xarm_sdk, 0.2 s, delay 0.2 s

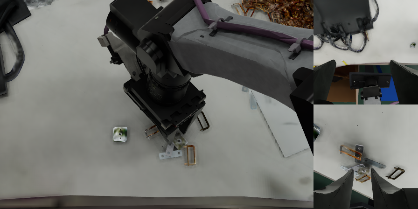R 207 -16 20, -10 13 -99, 64 -75 -17, 28. L 270 305 306, 44 0 -90, 2 -100 1, 87. Camera 0 -2 703, 35 2 -94, 0 -100 -2
right.set_servo_cartesian([207.1, -15.6, 20.2, -170.5, -0.6, 40.6])
right.set_gripper_position(270)
left.set_servo_cartesian([270.0, 304.9, 306.4, 179.3, -26.3, 1.6])
left.set_gripper_position(850)

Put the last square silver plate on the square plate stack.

right.set_servo_cartesian([205.9, -21.1, 13.9, -170.9, 0.5, 40.0])
right.set_gripper_position(261)
left.set_servo_cartesian([270.1, 305.0, 306.6, 179.3, -26.3, 1.6])
